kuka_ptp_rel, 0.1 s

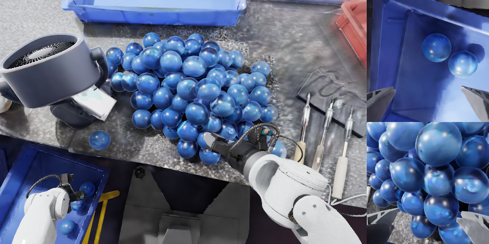R joints -85 -45 68 -137 121 29 -68, 356 -72 148, 49 44 -75, -3 -85 -52, 73. L joints 122 -65 -101 -84 71 1 -46, 158 455 -218, 15 22 -96, -98 -11 -18, 78. Camera 212 5 765, 28 4 -96, 14 -99 0

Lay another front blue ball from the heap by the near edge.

R: PTP_REL {A1 -0.53, A2 -0.22, A3 -0.49, A4 0.56, A5 -1.36, A6 0.08, A7 1.05}
R: GRIP(74.4)
L: GRIP(78.5)
